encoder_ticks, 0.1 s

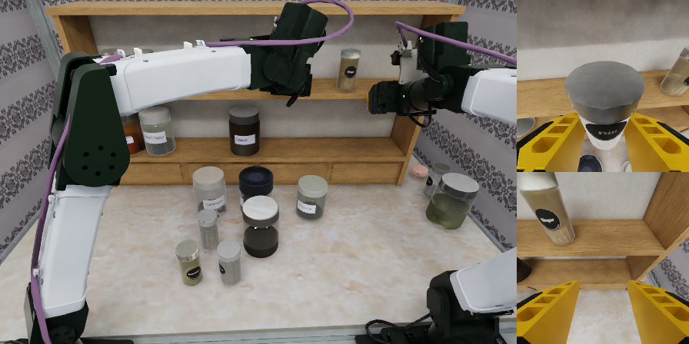R joints 0 68 60 -18 4 2, 388 -308 286, 90 -5 -44, -5 -100 1, 62. L joints -51 115 115 -26 -46 -17, 421 -70 331, 95 -8 -31, -10 -99 -5, 43. Camera -229 12 530, 82 -3 -57, -4 -100 0
2053,2820,2732,1842,2093,2067,62,1465,3359,3357,1755,1528,1855,43

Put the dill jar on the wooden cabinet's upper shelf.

2053,2820,2732,1842,2093,2067,62,1468,3371,3394,1753,1532,1858,0
